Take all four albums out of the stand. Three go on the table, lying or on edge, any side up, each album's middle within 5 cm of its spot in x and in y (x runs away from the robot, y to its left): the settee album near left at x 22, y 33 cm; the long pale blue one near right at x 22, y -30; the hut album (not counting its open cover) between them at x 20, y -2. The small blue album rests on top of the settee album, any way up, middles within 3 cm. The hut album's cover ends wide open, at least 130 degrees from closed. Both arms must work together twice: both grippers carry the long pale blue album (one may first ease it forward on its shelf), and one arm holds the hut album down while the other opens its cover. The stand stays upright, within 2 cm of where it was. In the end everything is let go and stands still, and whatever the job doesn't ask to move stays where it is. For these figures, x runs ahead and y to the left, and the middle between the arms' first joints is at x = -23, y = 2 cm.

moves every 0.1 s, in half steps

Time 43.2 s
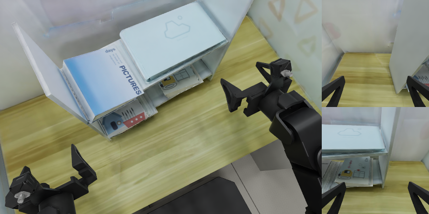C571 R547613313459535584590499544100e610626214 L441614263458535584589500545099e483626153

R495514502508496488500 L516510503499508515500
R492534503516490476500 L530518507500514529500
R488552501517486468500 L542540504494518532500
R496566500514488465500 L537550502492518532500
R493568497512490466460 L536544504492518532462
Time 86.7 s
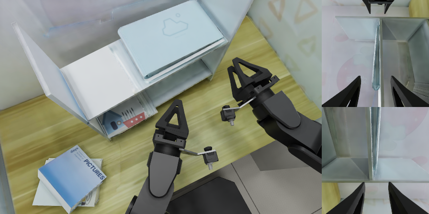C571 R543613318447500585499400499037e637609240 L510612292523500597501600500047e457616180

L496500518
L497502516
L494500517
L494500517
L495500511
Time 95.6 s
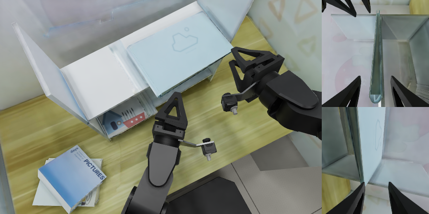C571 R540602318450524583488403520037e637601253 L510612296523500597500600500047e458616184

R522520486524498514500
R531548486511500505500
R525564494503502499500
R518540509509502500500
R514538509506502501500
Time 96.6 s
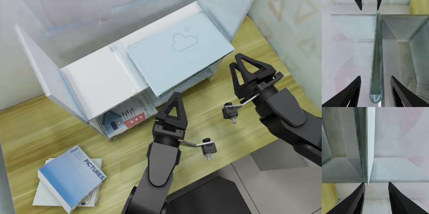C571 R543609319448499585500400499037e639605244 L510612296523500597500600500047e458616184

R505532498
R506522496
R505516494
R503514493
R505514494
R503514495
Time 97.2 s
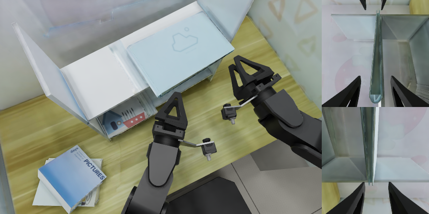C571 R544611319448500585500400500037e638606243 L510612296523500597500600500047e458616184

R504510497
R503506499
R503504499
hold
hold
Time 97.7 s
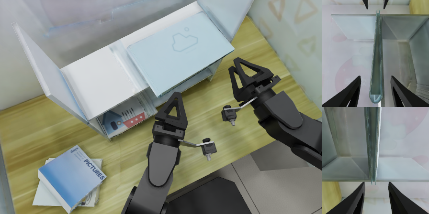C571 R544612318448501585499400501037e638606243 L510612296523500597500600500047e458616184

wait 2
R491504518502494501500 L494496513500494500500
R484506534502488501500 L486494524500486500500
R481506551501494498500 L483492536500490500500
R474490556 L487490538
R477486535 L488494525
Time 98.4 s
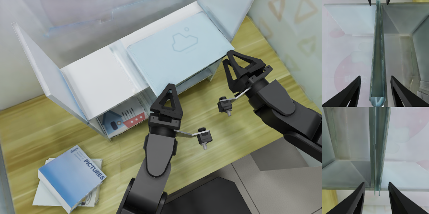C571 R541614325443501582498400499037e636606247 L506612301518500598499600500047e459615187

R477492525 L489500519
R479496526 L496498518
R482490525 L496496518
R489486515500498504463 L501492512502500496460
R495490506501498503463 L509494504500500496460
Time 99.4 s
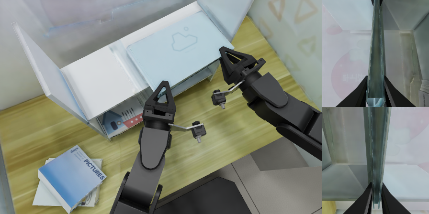C571 R537614329442500582499400500013e632606250 L503612305517501599499600499024e458614189

L508496502
R500488496 L510484494
R499476488 L508472488
R498466481 L504464482
R499462479 L504454478
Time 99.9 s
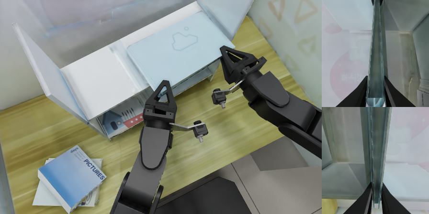C571 R538612329444503583498400502013e632606251 L503611304516503599501600497024e458615189

R498466481 L500460480506502501490
R495474487 L499468484506502501490
R496482489 L499480488
R495484491 L501480489505502503490
R496484489 L501480489506502501490
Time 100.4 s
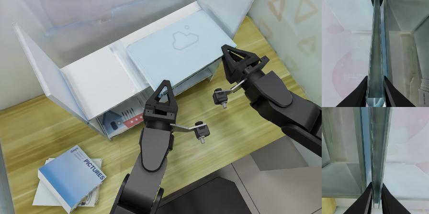C571 R538610328444502583498400501013e633605251 L504609303516503599501600497024e458614189

R496484489 L499480488506502501490
R497486492 L500484491
R500492496 L503488495
R500498496 L501494498
L501496498
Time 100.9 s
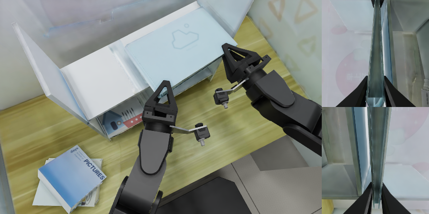C571 R537608327443500582499400500013e634605250 L504607302517501599501600499024e457614187

hold
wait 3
R513502477 L512498479
R528502456 L527498457
R539504436 L540498439
R541506433 L541498436
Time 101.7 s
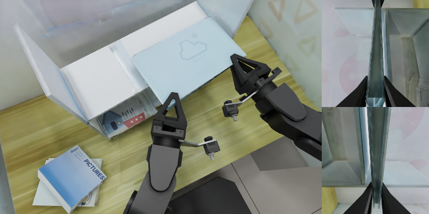C571 R543608318443501582500400500013e640603245 L509607293517501599500600499024e458616182

R534500441 L536496442
R534496443 L536494442
R535498439 L539496441
R540502435 L544498435
R525504456 L529500458
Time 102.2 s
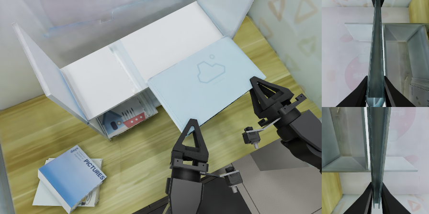C571 R552608304443500582500400500013e651599235 L518607279517501599500600499024e461619173

R530512465499502497490 L531508468498502499490
R541520464497504496490 L541516469498504499490
R553532452494504495490 L555526459495506497490
R551552476493506492490 L549544485491508496490
R547558504493508492490 L546554515490510493490
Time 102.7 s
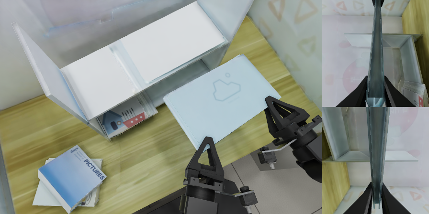C571 R561614295446504584499400504013e658595228 L526612272521503598501600496024e464621169

R547566522491510491490 L545564537489510495490
R538556518493508492490 L539554530488506497490
R537556520493508492490 L538556531488506497490
R542564524491510491490 L538562536489510495490
R549576528488514492490 L546576544487512494490
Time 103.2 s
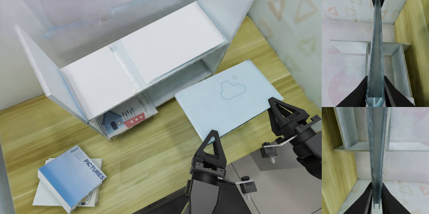C571 R569625299451511587496401510013e659594226 L532623278528508596505599490024e468622173

R535556519490510493490 L536556532488506497490
R535556519490510493490 L534556531488506497490
R539562521490512493490 L536560537488508497490
R547576527487514494490 L543576545486510496490
R535556519492510494490 L534556531488506497490
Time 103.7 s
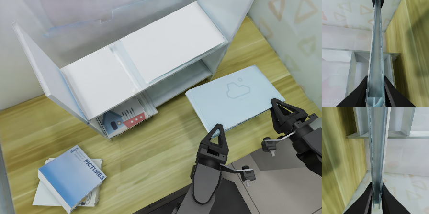C571 R577637303458519589492402517013e658595225 L539635284535513593508598483024e473623180

R534556518492510494490 L531556532487506498490
R537560524492512494490 L533560538488508497490
R544572528489514495490 L542574546486510496490
R530552521493510497490 L530552534490504498490
R526548524493510497490 L528550535490504498490
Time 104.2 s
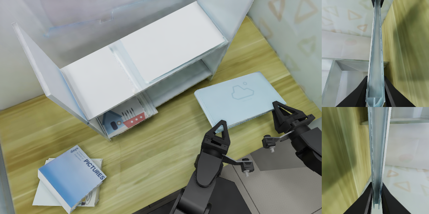C571 R585649305464526590490404524013e657597224 L546647290542518589509597476024e479623188

R531556528492512494490 L530554540490508498490
R529550527494512495490 L529550538490506498490
R516546523496508498490 L518544528492502498490
R505548522 L509546524494500499490e519490540
R500552524 L503550526e517488543
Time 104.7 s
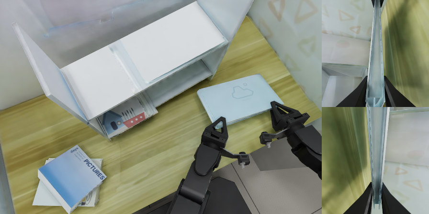C571 R588658309468530590490404528013e653601225 L548657295546520586510595472024e483622195

R498552523 L501548525
R499536515497504496526 L504534515496498500526
R502524510497504496526 L505522509495498502526
R500510509499502497522 L504510506496498500523
R504506511 L502514505495498502505
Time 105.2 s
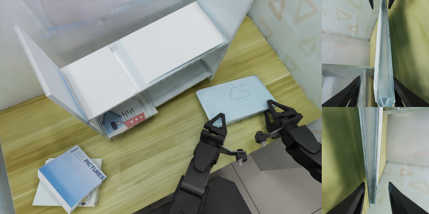C571 R588663310468531590490405529037e650603226 L549660297546519586511596473048e485621198

R503506512 L500516504
R503504512 L500516504
R502504510 L499514502
R500512504493502497500 L500524500490502513500
R499522502485500495500 L504530500485504526500
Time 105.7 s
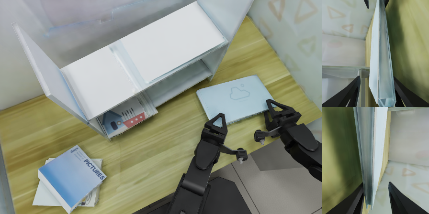C571 R588666311470536589487407533037e649604227 L549664298545528585505594466049e485620200

R498518504484500497500 L508522502489506532500
R500510504485500495500 L511510505490508531500
R504504500488500497500 L512504497492508527500
R509496495494498499500 L515498492495506524500
R511496485 L511496476498506514500e483496503
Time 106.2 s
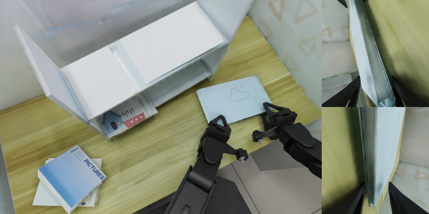C571 R589670310473546584485411544037e649603228 L550669297538547579480588457049e484618204

R511494481 L508496468e480500491
R512496475 L497496470
R511496481 L477506478
R511494485 L476514475
R510494487 L481512474
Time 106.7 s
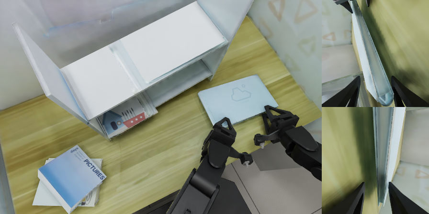C571 R589670307472546584485411544037e651602227 L552666294540546579479589459049e482617204

R512494484 L484512468
R512494484 L485514466
R512494484 L485516466
R510494487 L485514471
R509494491 L487514476
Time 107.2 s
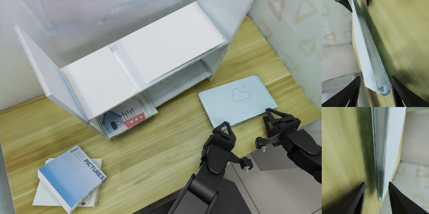C571 R590670305472547584486412544037e652602225 L551666291540546579480589459049e480618201

R510494494 L486512482
R510494494 L487512485
R509494495 L487512485
R507496499 L487512485
R504494502 L489512486
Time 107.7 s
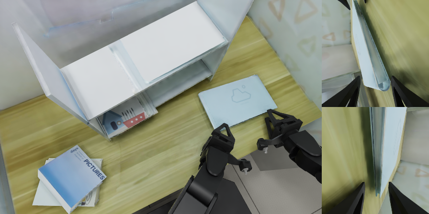C571 R591670304472547584485412544037e653601225 L550667290540546579479589459049e479619200

R502496501 L493508492
L499504497
L497506496
L497506496
L497506496
L496506498
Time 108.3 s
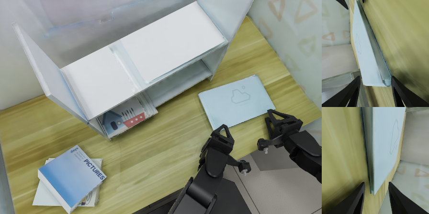C571 R591670304472547584485412544037e653600225 L550667289540546579479589459049e478619199

L498504499
hold
R486472493489498504500 L480478491503496499500
R470446484479496508500 L464452483504494500500
R454428485482492514463 L442448482510492498506
R445436490483494516463 L435452492515488496506
R449456487482496514477 L433466493513486495500
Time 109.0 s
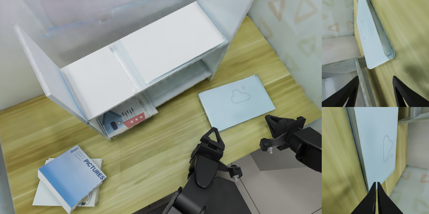C571 R584662298466560573489421560001e658595228 L539661285534542584480591463054e470619192

R450464494482494514500 L431478492512486497500
R451470501482494514500 L426484494513484500500
R451470510485496513500 L425486495513484500500
R449474509485496513500 L424488493513486500500
R450480507485496513500 L422488492513486500500
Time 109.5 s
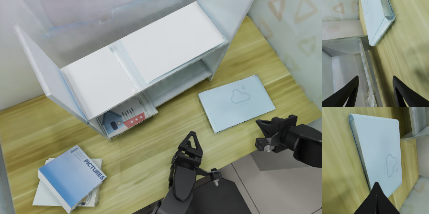C571 R575659295458569559493433574000e657594231 L521659282524532592484594471054e462618182

R448484507482498514500 L422488492513484500500
R445488503482496514500 L422488492513484500500
R441488503482496516500 L424490493513484500500
R440492500480498515500 L419494493513484502500
R443496500481498513500 L417500494511484501500
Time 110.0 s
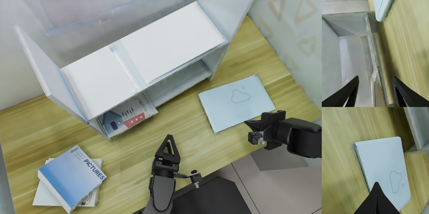C571 R564656293449574544496447585000e653597236 L504655280514519597488598482054e456617174

R444498498480496515500 L411506491510482502500
R449504500479498512500 L409508490510482502500
R451506501477498511500 L412508494508484502500
R446506497477496511500 L410508499507484503500
R448506498480496510500 L412506503508484502500
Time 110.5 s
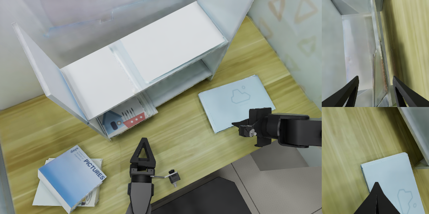C571 R554655291440575528497463593000e647600241 L486654278502509600489599492054e453615170

R462508500488498507500 L439508502504488502500
R459508498485498508500 L451510515500490500500
R453508491478498509500 L458504524503494499500
R446504497479498512500 L453502529502492501500
R462504500488498507500 L467496529502492501500
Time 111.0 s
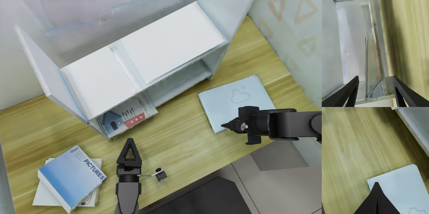C571 R546656290435574517498476597000e642603244 L477657279498508600488599492054e452614170

R473508501489498504500 L483490523
R469506496487498505500 L492494516
R463504498488498507500 L495494515
R466502497490498506500 L495492515
R470504497489498504500 L495492515
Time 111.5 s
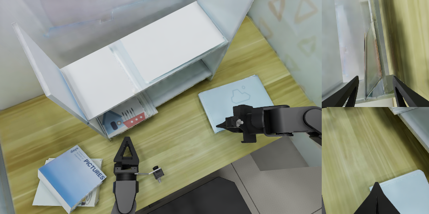C571 R543656289432573510497484599000e639604246 L475656280496508600487599492054e451614171

R469504496488498506500 L500492513
R467502500490498506500 L503494508
R474504499493498506500 L505498504
R480504500
R485504499
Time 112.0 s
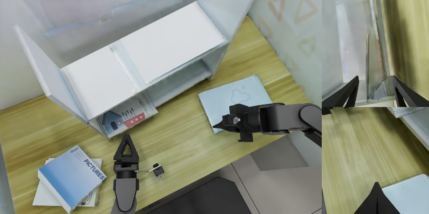C571 R540656289430571506497488599000e637605247 L475656281496507600488599492054e452614172

R483502499
R483502499
R487500500
R493500501
hold
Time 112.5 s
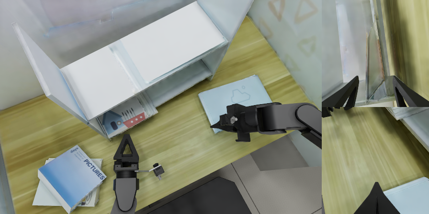C571 R538656289430571505496489599000e635605247 L475656281496507600488599493054e452614172

hold
hold
hold
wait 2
L490498517
L479498534
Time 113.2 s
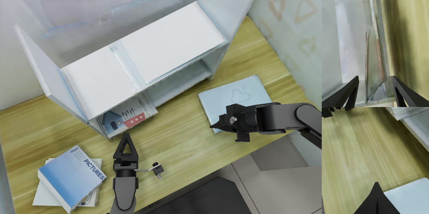C571 R538656288430571505496489599000e635606248 L474656283496507600489599492054e452614173

L474496541
L476500533
L487506514
L495508502
L501504498
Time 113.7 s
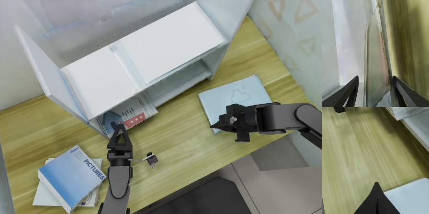C571 R538656288430571505496489599000e635606248 L470655289495507600489599493054e452614178

L502504496
L502504496
L502504496
L501504498498502499493
L501504498500502500493
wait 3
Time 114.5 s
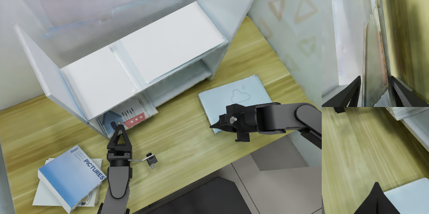C571 R538656288430571505496489599000e635606248 L470655289496507600489599493047e452614178

hold
L503500499500500500460
L503500499500500500460
L503498499500500500466
L503498499500500500467
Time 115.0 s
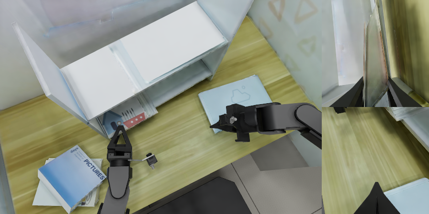C571 R538656288430571505496489599000e635606248 L470656288496507600489599492033e452614178

L503496499500500500467
L502498501500500500467
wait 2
L506486496
L510474494
L511462492
L508456488
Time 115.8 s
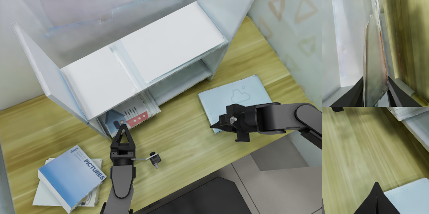C571 R538656288430571505496489599000e635606248 L473653288495509599490599490033e452614177

L500466491
L498476495506502501490
L497486496
L496488498
L496488498
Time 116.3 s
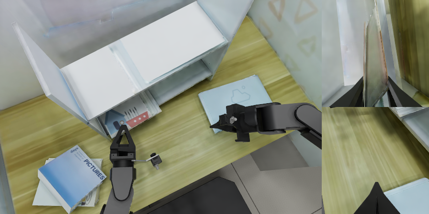C571 R538656288430571505496489599000e635606248 L473651288495508600490599492033e451613175

L496490498
L496490498
L496494498
L496496498
hold
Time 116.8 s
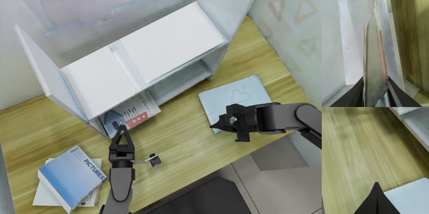C571 R538656288430571505496489599000e635606248 L473650287495507600489599493033e450613174

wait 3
L520500481
L539500463
L560502449
L566506445
L559498450
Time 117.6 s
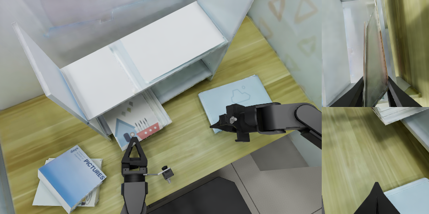C571 R538656288430571505496489599000e635606248 L481650279495506600488599493033e452615169

L555496453
L556498451
L559498450
L540496466
L544502463496500498490
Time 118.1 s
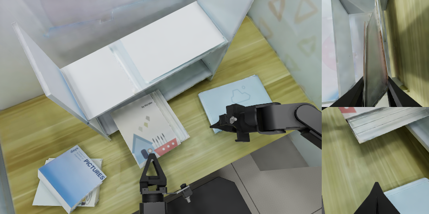C571 R538656288430571505496489599000e635606248 L494650266495507600489599493033e456617160

L546502458
L561496451
L550500464
L554518484487500490490
L563528499480496486490
